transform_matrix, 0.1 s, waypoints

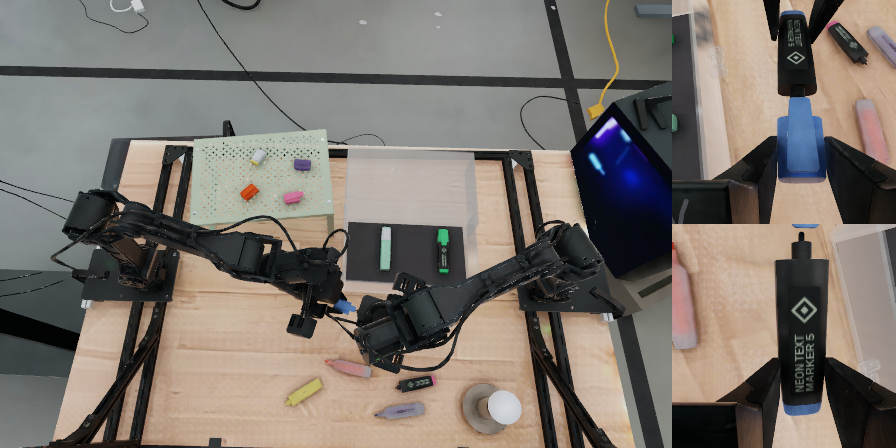R -110 -88 135, 22 20 -96, 94 -31 15, 24. L -81 11 147, -19 -67 -72, -96 28 -1, 25. Camera -292 5 1032, 40 2 -91, 3 -100 -1
right matrix: 0.269 0.938 0.218 -0.110 0.929 -0.313 0.200 -0.088 0.255 0.148 -0.955 0.135; gripper: 0.024
left matrix: -0.207 -0.960 -0.189 -0.081 -0.687 0.280 -0.670 0.011 0.696 -0.009 -0.718 0.147; gripper: 0.025

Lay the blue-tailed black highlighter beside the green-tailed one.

right matrix: 0.271 0.938 0.215 -0.109 0.927 -0.315 0.203 -0.086 0.258 0.144 -0.955 0.136; gripper: 0.000
left matrix: -0.185 -0.964 -0.193 -0.088 -0.691 0.267 -0.672 -0.012 0.699 0.009 -0.715 0.144; gripper: 0.000
